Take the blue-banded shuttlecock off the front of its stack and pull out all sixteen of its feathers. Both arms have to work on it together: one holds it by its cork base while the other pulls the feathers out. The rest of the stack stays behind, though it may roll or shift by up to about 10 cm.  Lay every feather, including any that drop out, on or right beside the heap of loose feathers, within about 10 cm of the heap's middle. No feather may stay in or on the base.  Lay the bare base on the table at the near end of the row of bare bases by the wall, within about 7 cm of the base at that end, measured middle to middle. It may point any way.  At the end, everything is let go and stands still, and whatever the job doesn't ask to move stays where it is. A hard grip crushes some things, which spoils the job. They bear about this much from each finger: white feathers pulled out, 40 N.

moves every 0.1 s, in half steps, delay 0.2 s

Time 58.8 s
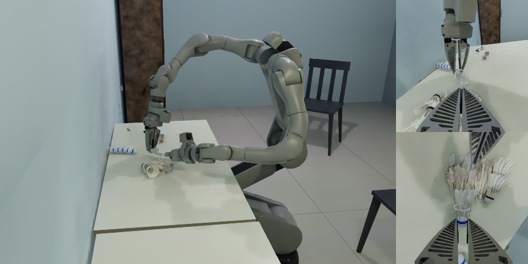C521 R436695705484596478438473427020e501580784 L458690681445535575583522551001e589647604

R503508514489506507490 L504518502
R505508515491506505490 L502514504
R505508515491506505490 L502510504
R505510515491506505490 L502510504502500500500
R505512515491506505490 L500510502
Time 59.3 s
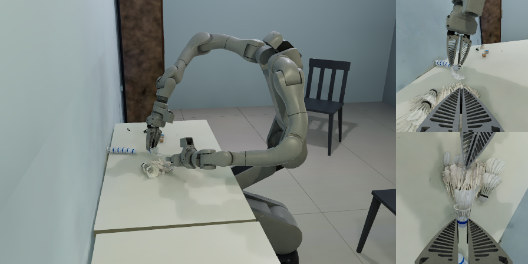C521 R436694705474591467438459433020e506580795 L459696682445534576583520552001e589648606

R507512515491506505490 L500510502502498500500
R507512515494504503490 L500506502
R507512513489506507490e521518534 L502502502502500500519
R507514513483508510490 L502502502500500500519
R513516513487508505490 L502500502500500500512
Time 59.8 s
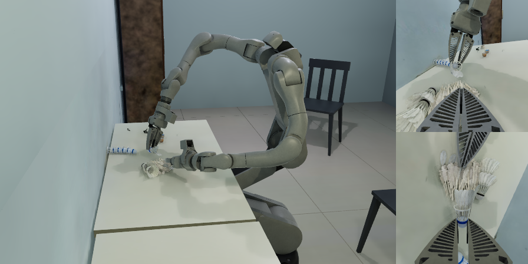C521 R435694705468586461440450438020e509581800 L458697682444533576583520553005e589648607

R512518515
R511516511
R511516511
R511516511
R509516511
